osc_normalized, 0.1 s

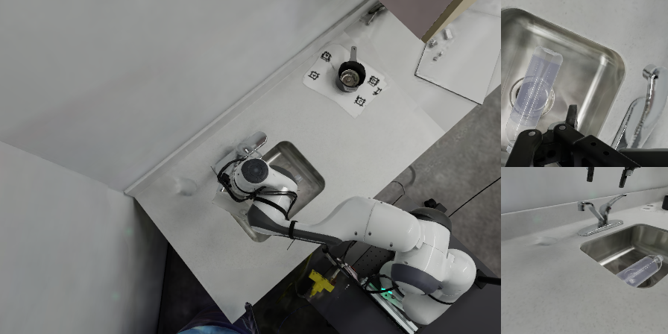R 665 241 188, 11 14 -98, 93 33 15, 88. Camera 499 327 1437, 15 -14 -98, -69 -72 0

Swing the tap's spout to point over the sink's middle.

[0.013, 0.015, -0.122, -0.009, -0.004, 0.006, -0.99]
